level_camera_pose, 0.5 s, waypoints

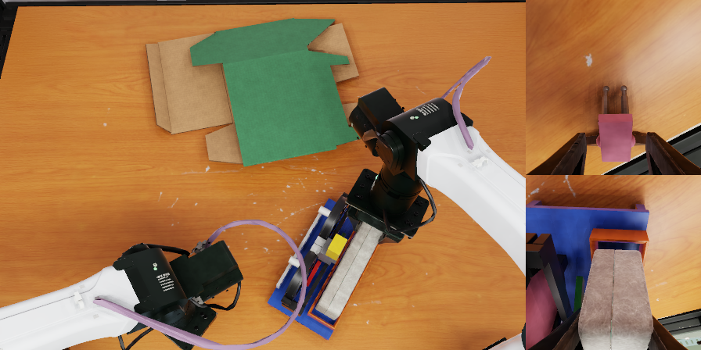R 148 746 228, -14 97 -20, 86 2 -51, 36. L -137 812 107, -1 100 -1, 79 0 -61, 40. Camera 850, -2 92 40, 100 2 0
R537687307486597480586502449036 L466703277499600499579500439040

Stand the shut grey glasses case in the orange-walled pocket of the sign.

R537692306487597479586500448000 L466705277500600499580499439040
